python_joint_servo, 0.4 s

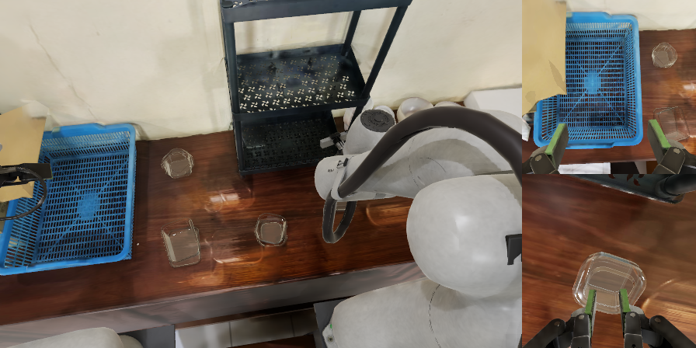R joints 5 -6 -12 -163 -4 157 -17, 357 -342 77, 0 0 -100, 27 -96 0, 30. L joints 5 -62 7 -162 1 127 10, 348 360 384, 46 -1 -89, 1 -100 2, 91. Camera -15 -50 978, 45 -7 -89, -14 -99 0
right.servo_j([0.092, -0.112, -0.203, -2.853, -0.062, 2.743, -0.295])
right.gripper.move(0.030)
left.servo_j([0.089, -1.076, 0.118, -2.821, 0.015, 2.221, 0.180])
left.gripper.move(0.091)

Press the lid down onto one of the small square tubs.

right.servo_j([0.099, -0.052, -0.204, -2.852, -0.037, 2.802, -0.312])
